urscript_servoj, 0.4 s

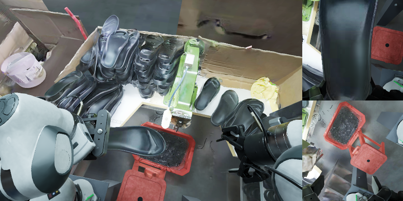R joints -7 -52 14 -145 28 90 64, 259 -198 400, -8 28 -96, -90 -43 -5, 89. L joints 44 -86 -36 -155 -49 73 106, 243 213 347, 8 -17 -98, -99 -15 -5, 74. Camera 175 19 923, 40 7 -91, 18 -98 0
servoj([-0.1244, -0.9024, 0.2510, -2.5340, 0.4930, 1.5668, 1.1166]) # right
rq_move(0) # right
servoj([0.7668, -1.5026, -0.6324, -2.7012, -0.8560, 1.2777, 1.8553]) # left
rq_move(45) # left

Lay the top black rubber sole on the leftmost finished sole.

servoj([-0.1236, -0.8997, 0.2987, -2.5278, 0.6348, 1.5614, 1.2849]) # right
servoj([0.6410, -1.5396, -0.7518, -2.6834, -0.9813, 1.2874, 1.6772]) # left
rq_move(160) # left
